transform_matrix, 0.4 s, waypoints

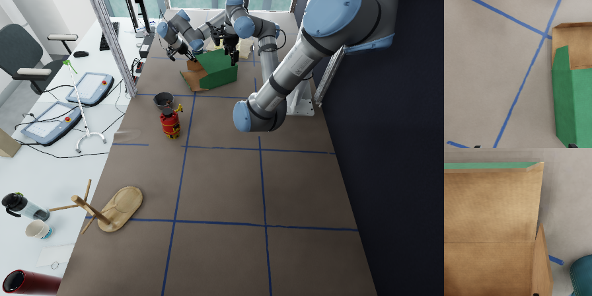R 613 -258 92, -51 -27 -82, 48 -88 0, 4. L 382 25 287, 3 -11 -99, 40 -91 12, 88. Camera 397 1103 1008, 1 -57 -82, -100 -3 1
right matrix: 0.720 0.476 -0.505 0.613 0.389 -0.879 -0.275 -0.258 -0.575 0.001 -0.818 0.092; gripper: 0.004
left matrix: 0.918 0.395 0.029 0.382 0.396 -0.911 -0.115 0.025 -0.019 0.117 -0.993 0.287; gripper: 0.088

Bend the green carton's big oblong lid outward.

right matrix: 0.796 0.496 -0.347 0.604 0.458 -0.868 -0.190 -0.240 -0.396 -0.007 -0.918 0.150; gripper: 0.000
left matrix: 0.971 0.138 0.197 0.387 0.189 -0.944 -0.270 0.052 0.148 0.299 -0.943 0.288; gripper: 0.046
